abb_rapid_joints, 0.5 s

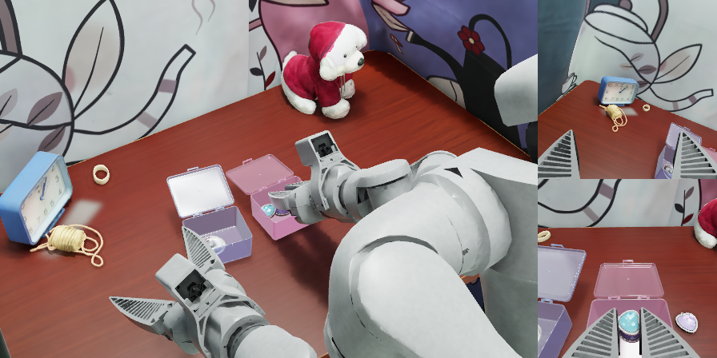R joints -88 6 -30 -136 18 -65 -49, 343 -50 51, 77 -4 -63, -6 -100 0, 25. L joints 141 -18 -9 -168 -18 31 -11, 218 257 181, 94 0 -35, 12 -94 33, 119. Base. Camera -455 547 1004, 60 -43 -68, -58 -81 0
T_ROB_R: MoveAbsJ [-87.8,5.6,-29.7,-136.3,18.4,-65.4,-49.1], vmax, fine, tool0;
T_ROB_R: g_MoveTo 25.1;
T_ROB_L: MoveAbsJ [141.0,-18.0,-8.6,-168.1,-17.6,31.0,-10.7], vmax, fine, tool0;
T_ROB_L: g_MoveTo 119.0;
Set_base [0.0,0.0,0.0];

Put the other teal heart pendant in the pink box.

T_ROB_R: MoveAbsJ [-87.3,6.0,-29.1,-135.7,18.8,-66.4,-49.0], vmax, fine, tool0;
T_ROB_R: g_MoveTo 0.2;
Set_base [-0.1,0.0,0.0];
